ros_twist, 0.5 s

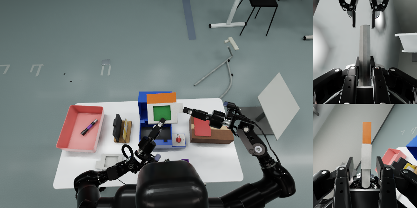R 391 -134 456, 37 93 0, 51 -21 -83, 43. L 362 -31 410, 65 -56 52, 49 -21 -84, 19. Camera 32 2 1157, 49 -1 -87, -3 -100 -1

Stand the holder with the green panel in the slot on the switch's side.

right_twist: {linear: {x: 0.007, y: 0.019, z: 0.000}, angular: {x: 0.00, y: 0.01, z: -0.02}}
right_gripper: {position: 0.043}
left_twist: {linear: {x: -0.001, y: 0.000, z: 0.000}, angular: {x: 0.00, y: 0.00, z: 0.00}}
left_gripper: {position: 0.000}
